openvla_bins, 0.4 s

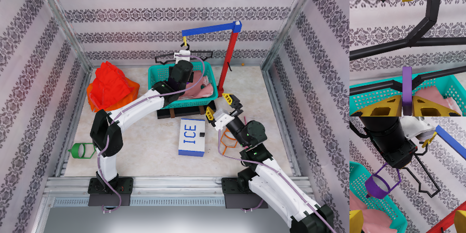R 163 -55 751, -54 -79 29, 62 -61 -50, 75. L 38 -230 853, 14 -70 70, 99 11 -9, 7. Camera 945, -2 -50 -87

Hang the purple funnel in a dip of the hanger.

128 128 128 128 128 128 206 128 120 131 131 128 121 0
